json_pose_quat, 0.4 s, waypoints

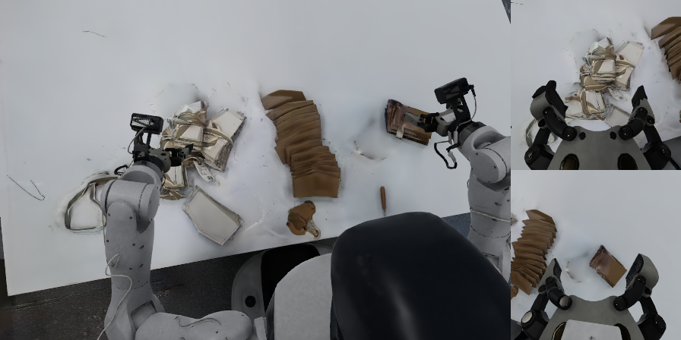R 461 -354 217, 79 20 -57, 26 -97 1, 121. L 479 339 203, 68 -20 -70, -30 -95 -1, 121. Camera 199 152 1072, 19 -3 -98, -17 -99 0
{"right": {"position": [0.461, -0.354, 0.217], "rotation": [0.055, -0.879, -0.117, -0.459], "gripper": 0.121}, "left": {"position": [0.479, 0.339, 0.203], "rotation": [0.052, 0.912, -0.141, 0.381], "gripper": 0.121}}

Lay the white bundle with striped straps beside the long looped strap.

{"left": {"position": [0.558, 0.299, 0.126], "rotation": [0.033, 0.963, -0.221, 0.150]}}
